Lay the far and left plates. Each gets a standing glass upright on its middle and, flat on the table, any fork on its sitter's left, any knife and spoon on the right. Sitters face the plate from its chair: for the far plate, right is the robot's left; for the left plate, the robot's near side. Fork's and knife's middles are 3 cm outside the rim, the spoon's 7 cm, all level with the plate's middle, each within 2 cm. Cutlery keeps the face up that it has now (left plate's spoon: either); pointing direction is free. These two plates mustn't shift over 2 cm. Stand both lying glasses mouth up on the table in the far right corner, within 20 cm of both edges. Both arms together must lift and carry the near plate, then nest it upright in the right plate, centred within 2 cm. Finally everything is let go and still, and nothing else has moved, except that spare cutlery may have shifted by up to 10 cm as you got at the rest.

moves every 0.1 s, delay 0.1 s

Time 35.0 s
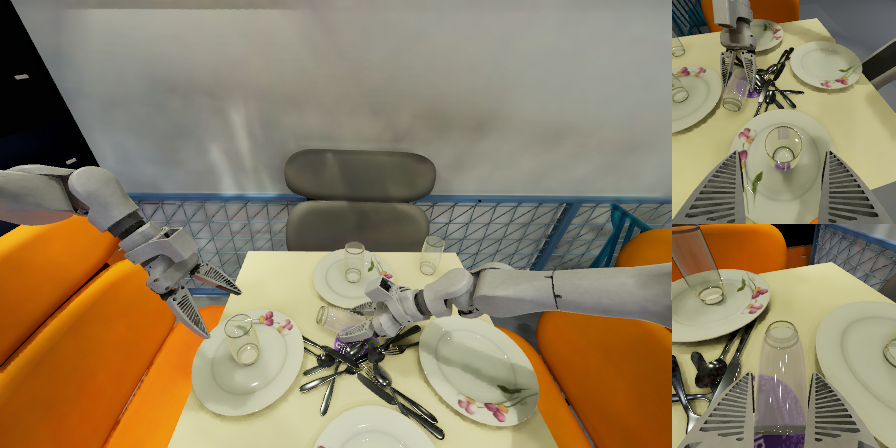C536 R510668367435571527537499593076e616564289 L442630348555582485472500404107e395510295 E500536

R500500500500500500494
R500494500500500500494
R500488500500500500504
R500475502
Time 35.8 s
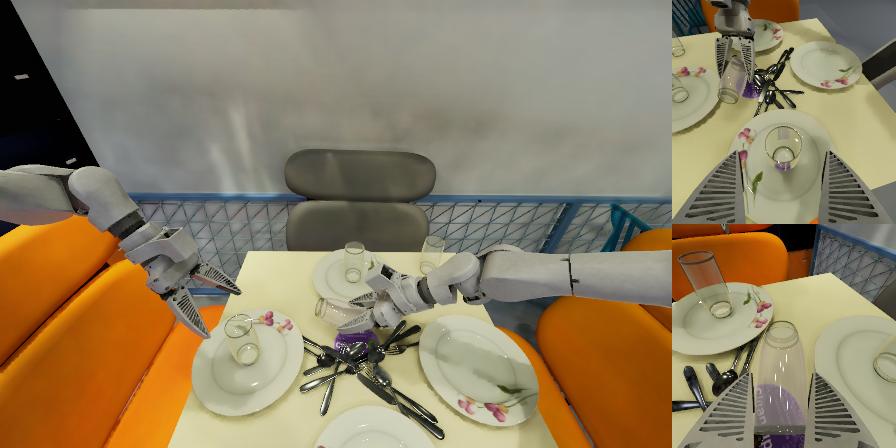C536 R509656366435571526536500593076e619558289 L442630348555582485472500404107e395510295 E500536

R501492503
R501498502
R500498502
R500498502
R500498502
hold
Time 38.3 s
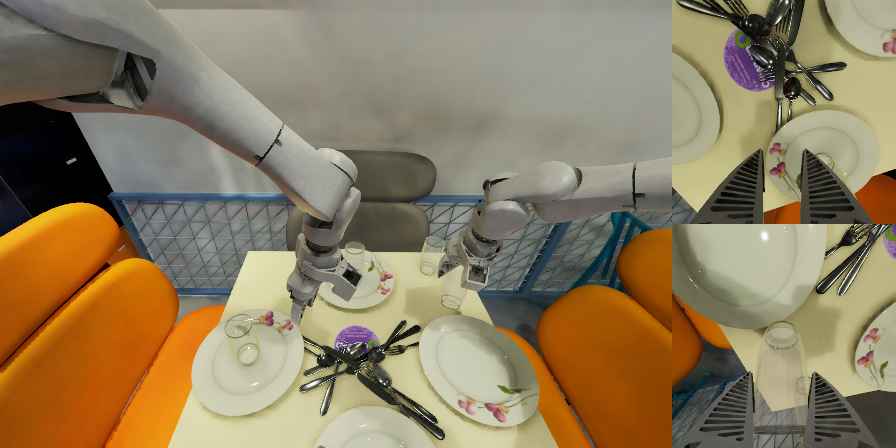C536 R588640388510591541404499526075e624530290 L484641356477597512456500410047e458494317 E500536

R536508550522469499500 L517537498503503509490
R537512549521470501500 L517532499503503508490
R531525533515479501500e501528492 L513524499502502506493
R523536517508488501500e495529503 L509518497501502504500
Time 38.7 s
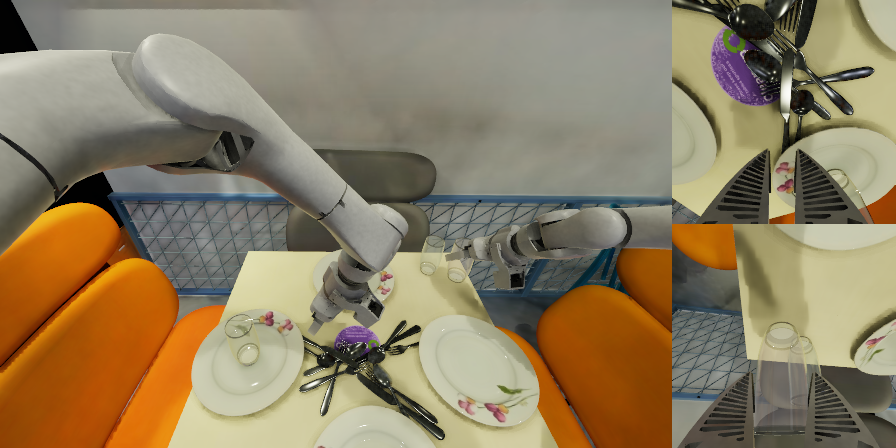C536 R600641410488573567402500483075e629536281 L491654356467593518453500412031e474509319 E500536

R510535503502495500500 L504510499
R502526498 L501504499
R497512499
R498504500
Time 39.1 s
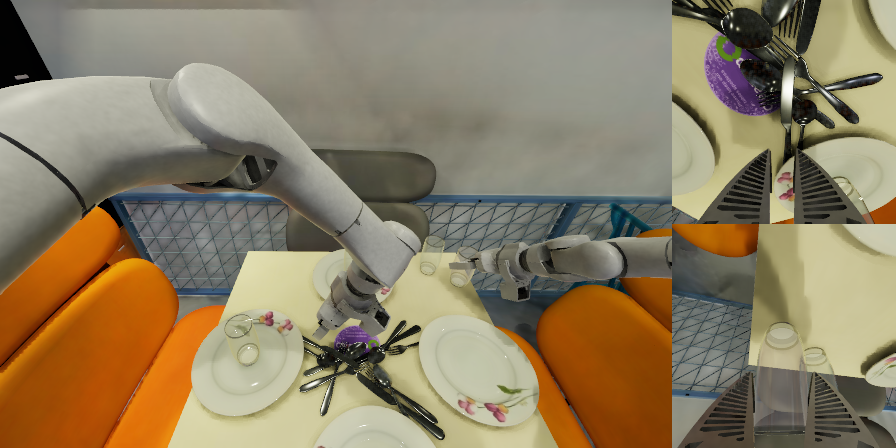C536 R605652412483570569403500476075e628543282 L492657356465592519452499413029e479513318 E500536

R499501500
hold
R499500500501499500518 L496509502
R499500500501499500518 L493518503
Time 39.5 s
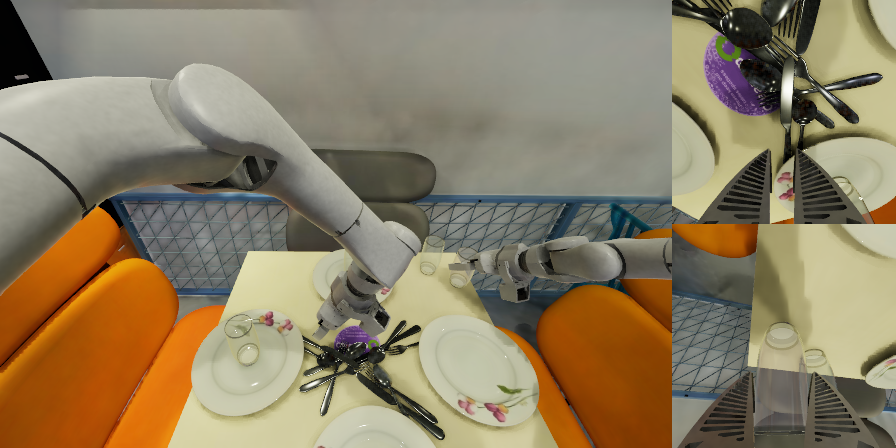C536 R605652412482570569403500475078e628543282 L492658356464591519452499412029e479514318 E500536

R502496494500500500511 L495524501
R504491488 L498526500
R508480477 L500521499
R511470469 L502516498
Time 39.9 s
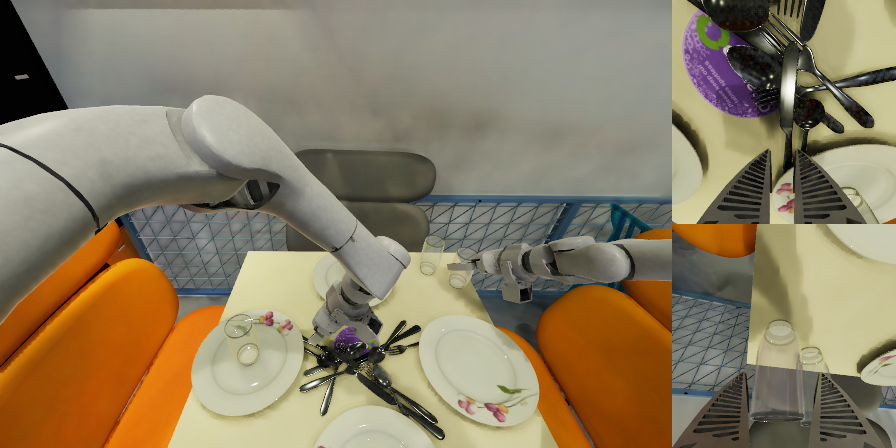C536 R604649409482570569403500475091e629542278 L489666357464591519452499412029e480520319 E500536

R511468473 L503512499
R510472480 L503510499
R506485489 L502506499
R503495497 L502503500e497505502
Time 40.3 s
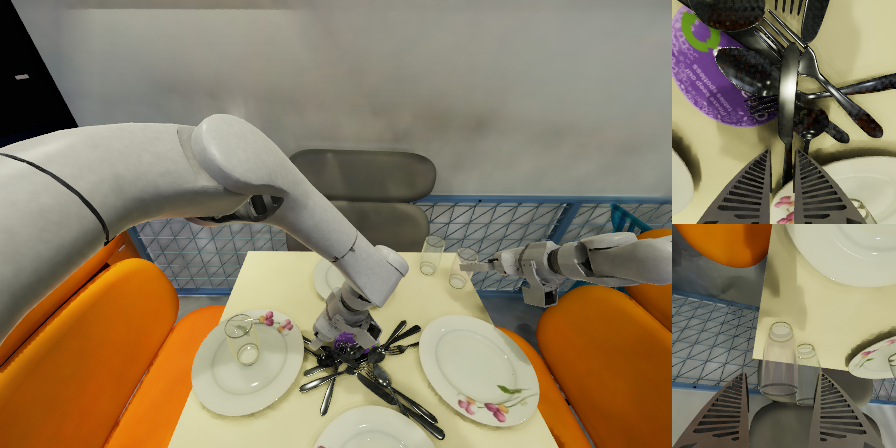C536 R607639399482569570403500475091e634539265 L489671357464591519452499412029e480524319 E500536

R502500498 L502501500
R501502498 L501501498
R501502498
R501502498 L502500499
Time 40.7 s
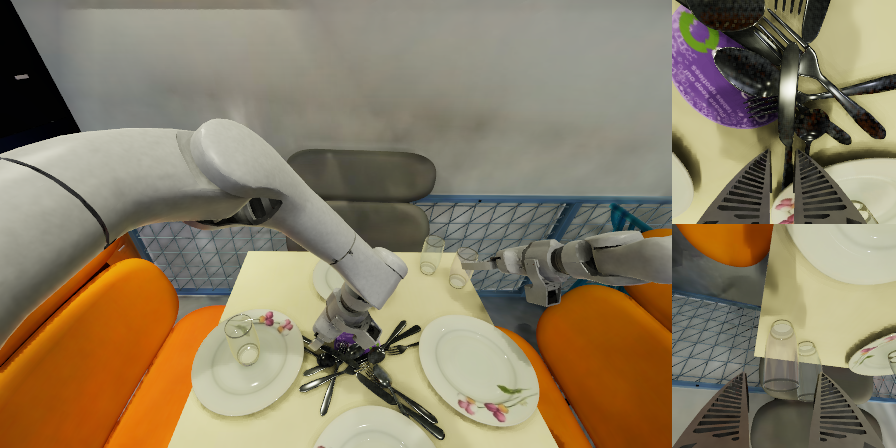C536 R608638399482569570403500475091e634539264 L489671357464591519451499413029e480525319 E500536

hold
hold
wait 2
L500500499500500500495
L500500500500500500495
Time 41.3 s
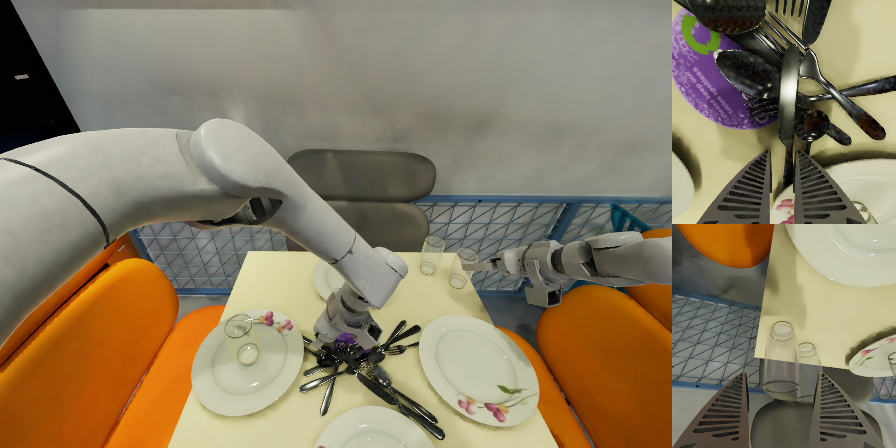C536 R608638398482569570403500475091e634539264 L490671357464591519452499413029e480525319 E500536

L500500500500500500494
L500500500501500500494
L499500500501500500494
L499500500500500500494
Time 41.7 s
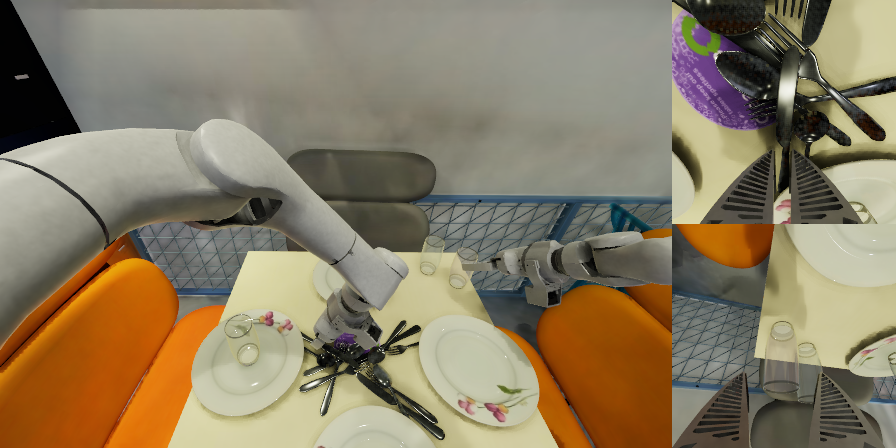C536 R608638398482569570403500475091e634539264 L490671357464591520451500413018e479525319 E500536

L500500500500500500494
L500500500500500500495
L500500501500500500495
L500500501500500500495
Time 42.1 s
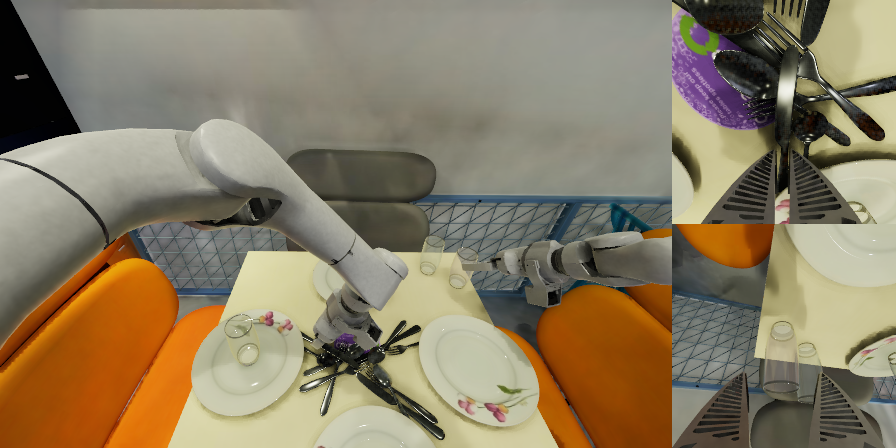C536 R608638398482569570403500475091e634539264 L490671357464591520452500413015e479525319 E500536

L504498506500500500507
L507495512
L512488523
L515482529
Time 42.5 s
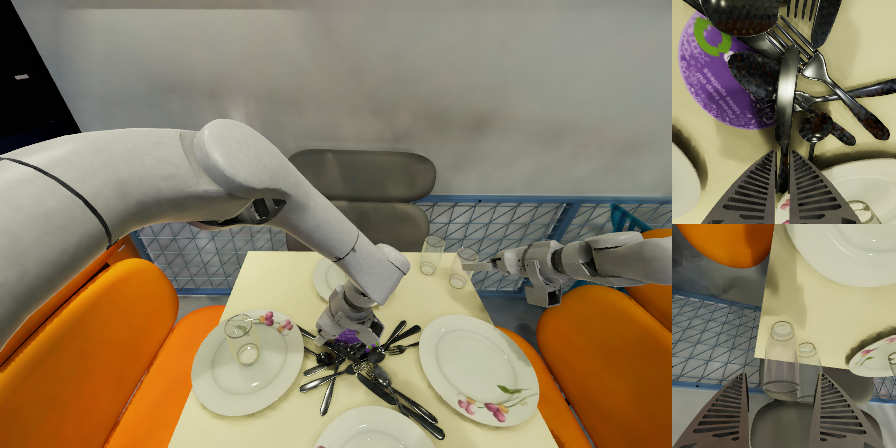C536 R608638398482569570403500475091e634539264 L492670360464591519452499412015e481524318 E500536

L512475522
L506471511e493484502
L503481505e491490503
L496494502
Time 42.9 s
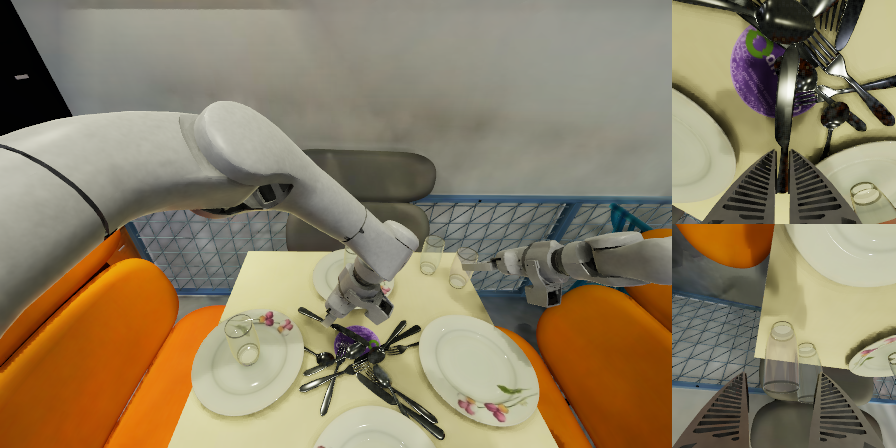C536 R608638398482569570403500475091e634539264 L496662366465592519451500413015e482521317 E500536

L498498501
L499498502
L500499502
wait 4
L492493520500512500500
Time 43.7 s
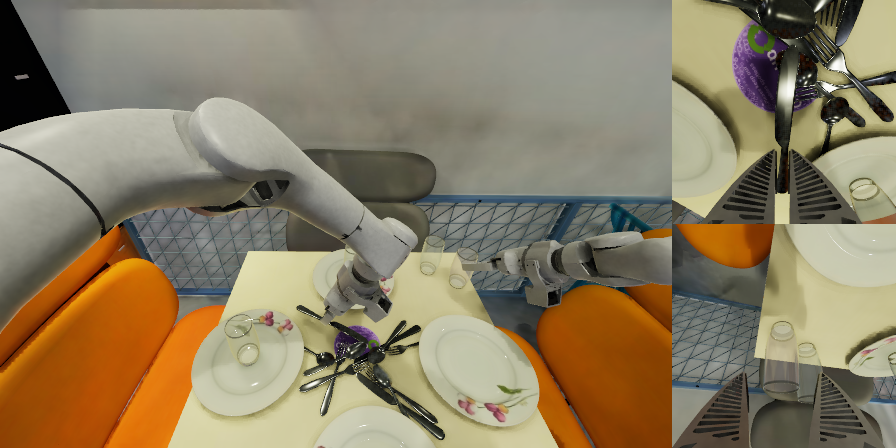C536 R608638398482569570403500475091e634539264 L496660366464591519451500413015e481520318 E500536

L483486539500524500500
L476483554500532500500
L475483561500537500500
L473492562499538500500
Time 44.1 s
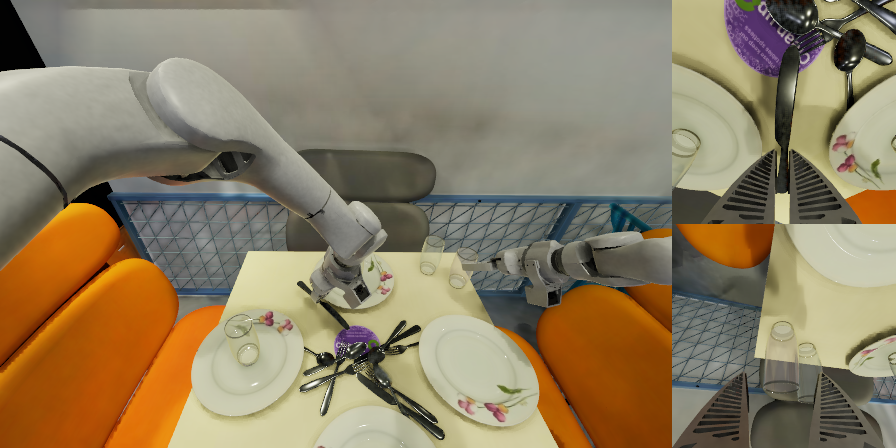C536 R608638398482569570403500475091e634539264 L489655385473591532423500436015e472513320 E500536

L473500561498538499500e463503508
L474514557498536499500e471523509
L470528551498533500500
L479537529498521500500
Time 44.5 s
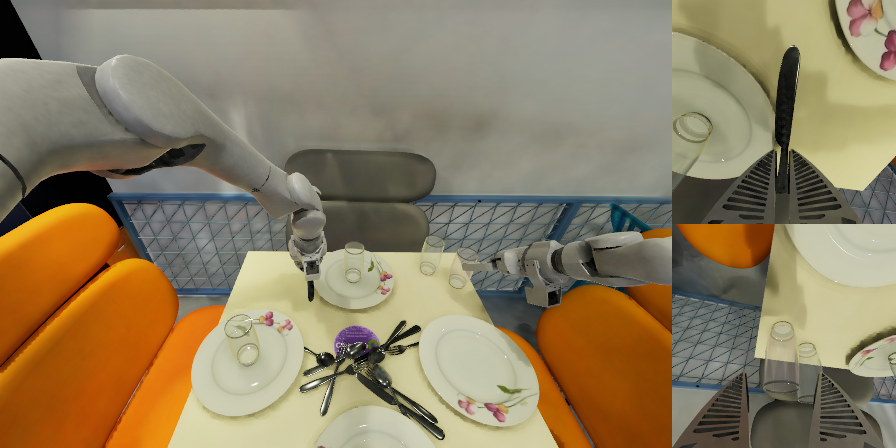C536 R608638398482569570403500475091e634539264 L481656413495590542401500487015e461515323 E500536

L488540511498510500500
L498533500498505500500
L499524495
L500513495
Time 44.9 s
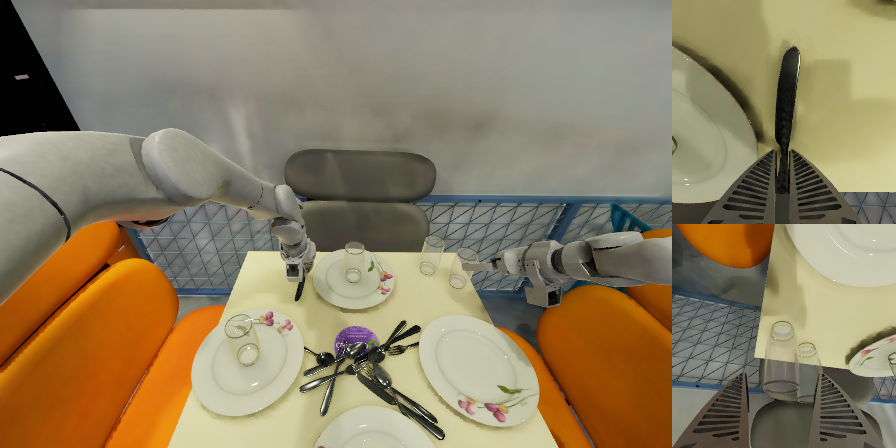C536 R608638398482569570403500475091e634539264 L476667420501591542400500502015e463530324 E500536

L500506496
L500503497
L499502497
L499502497
L499502498
L500501498
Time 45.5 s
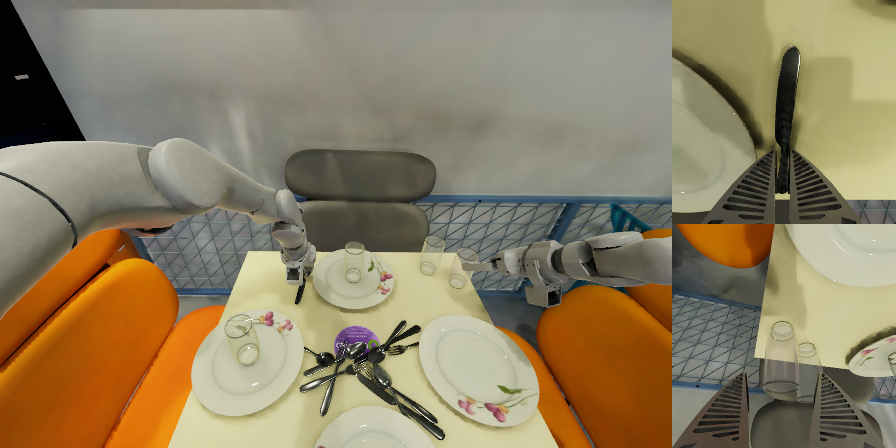C536 R608638398482569570403500475091e634539264 L476670419501591541400500502015e463533324 E500536

hold
hold
hold
hold
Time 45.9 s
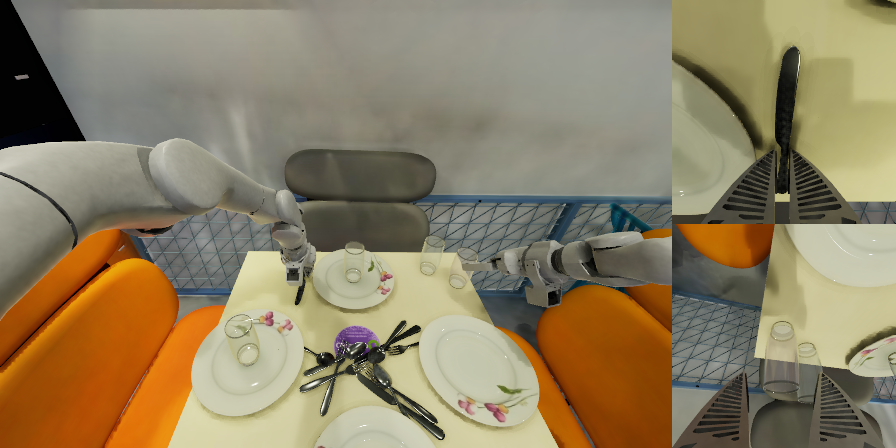C536 R608638398482569570403500475091e634539264 L476670418501591541400500502015e463533324 E500536

L500500500500500500515
L500500500500500500515
L500492500500500500509
L500484500
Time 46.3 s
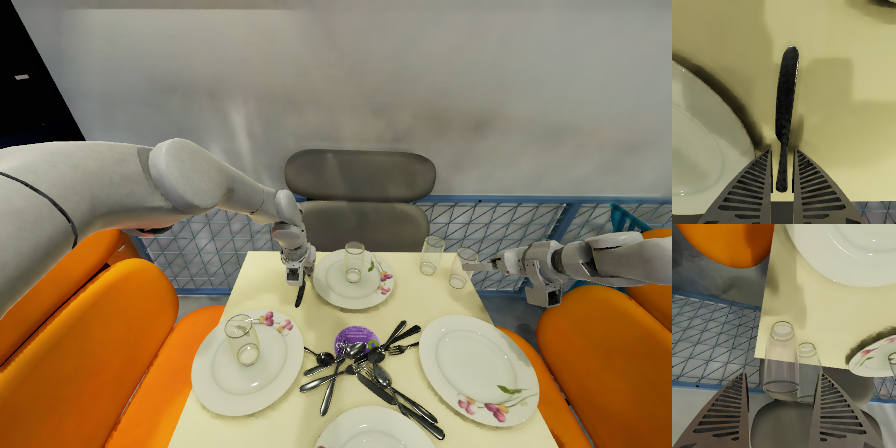C536 R608638398482569570403500475091e634539264 L477670418501591541400500502027e463531324 E500536

L501472489499491500500
L504465477499482500500
L510474461498472499500
L511487449498464499500e489477498
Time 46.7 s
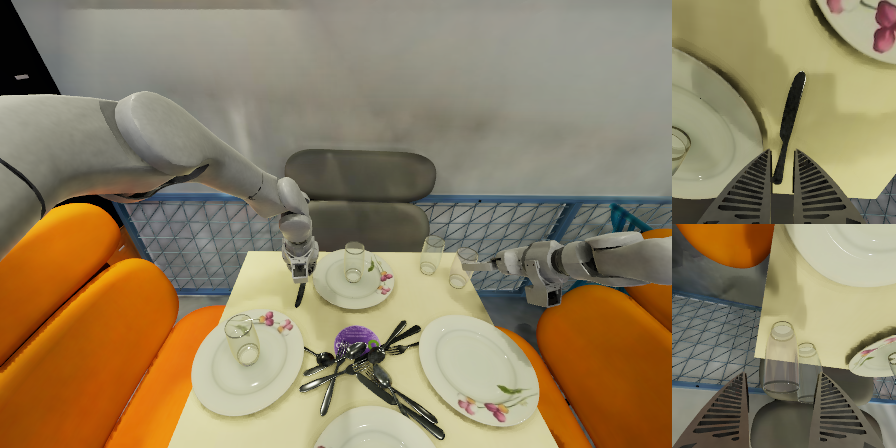C536 R608638398482569570403500475091e634539264 L477662412496592538400499490028e461521324 E500536

L511496442497462499500e493490499
L508500439496461498500
L509501439497461497500
L510500439497461497500
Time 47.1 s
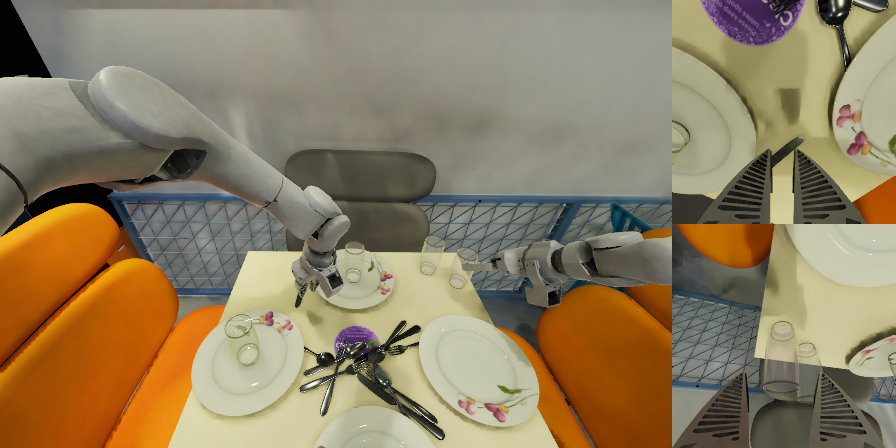C536 R608638398482569570403500475091e634539264 L482658386479594525424500435028e459515324 E500536

L509501438497462498500
L510501438498462498500
L510502437499461497500
L507503436498461497500e486526504
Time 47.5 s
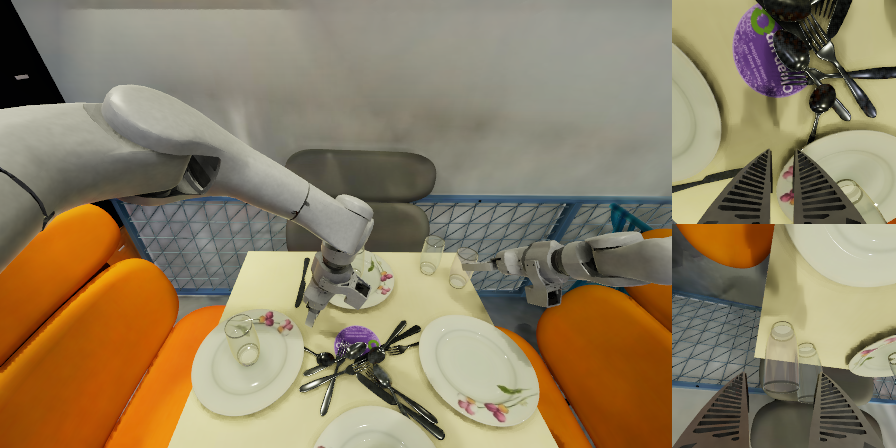C536 R608638398482569570403500475091e634539264 L487657364474596511463501407028e460517324 E500536

L502504435498462498500
L504502439499464498500
L509497449501466497500e498492499
L510494449501465498500
